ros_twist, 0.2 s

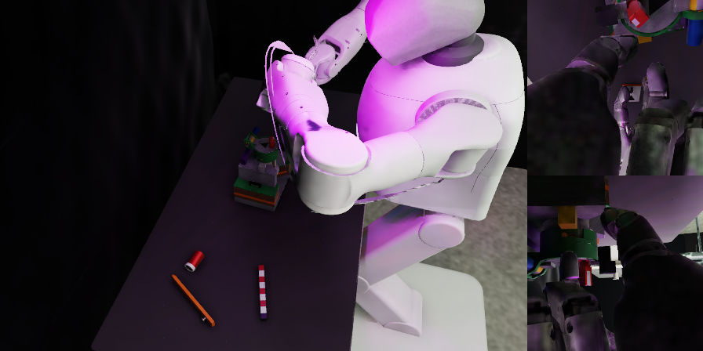R 380 -99 182, 18 46 -87, -74 -52 -43, 37, tips -51 -70 201, -48 -116 200, -28 -77 98, -6 -78 91, 12 -85 82. L 397 8 267, 24 12 -96, 47 -88 0, 19, tips -45 83 194, -44 108 193, -26 79 99, -6 81 93, 13 87 83. Camera 227 890 994, 16 -67 -72, -97 -22 0

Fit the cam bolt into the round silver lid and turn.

right_twist: {linear: {x: 0.000, y: 0.000, z: 0.000}, angular: {x: 0.00, y: 0.00, z: 0.00}}
right_gripper: {position: 0.040}
right_thumb: {thumb_x: 0.000, thumb_y: 0.000, thumb_z: 0.000}
right_index: {index_x: 0.000, index_y: 0.000, index_z: 0.000}
right_middle: {middle_x: 0.000, middle_y: 0.000, middle_z: 0.000}
right_ring: {ring_x: 0.000, ring_y: 0.000, ring_z: 0.000}
right_little: {little_x: 0.000, little_y: 0.000, little_z: 0.000}
left_twist: {linear: {x: -0.004, y: 0.000, z: -0.042}, angular: {x: 0.12, y: -0.19, z: 0.00}}
left_gripper: {position: 0.021}
left_thumb: {thumb_x: 0.000, thumb_y: 0.000, thumb_z: 0.000}
left_index: {index_x: 0.000, index_y: 0.000, index_z: 0.000}
left_middle: {middle_x: 0.000, middle_y: 0.000, middle_z: 0.000}
left_ring: {ring_x: 0.000, ring_y: 0.000, ring_z: 0.000}
left_little: {little_x: 0.000, little_y: 0.000, little_z: 0.000}
